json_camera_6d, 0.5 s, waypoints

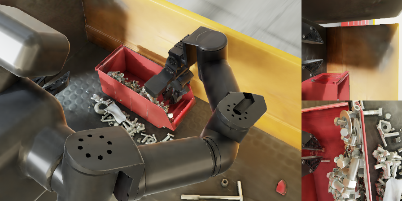R 63 -6 1208, -10 50 86, -72 -63 28, 13. L -279 -86 1184, 59 -57 58, 81 48 -34, 34. Camera 1012, 0 -58 -81
{"right": {"position": [0.063, -0.006, 1.208], "rotation": [-0.684, 0.593, -0.426, -0.722, -0.633, 0.278], "gripper": 0.013}, "left": {"position": [-0.279, -0.086, 1.184], "rotation": [0.084, -0.667, -0.740, 0.805, 0.483, -0.344], "gripper": 0.034}}

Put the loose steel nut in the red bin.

{"right": {"position": [0.062, -0.003, 1.212], "rotation": [-0.684, 0.592, -0.426, -0.722, -0.631, 0.284], "gripper": 0.025}, "left": {"position": [-0.279, -0.086, 1.183], "rotation": [0.085, -0.667, -0.740, 0.805, 0.484, -0.343], "gripper": 0.034}}
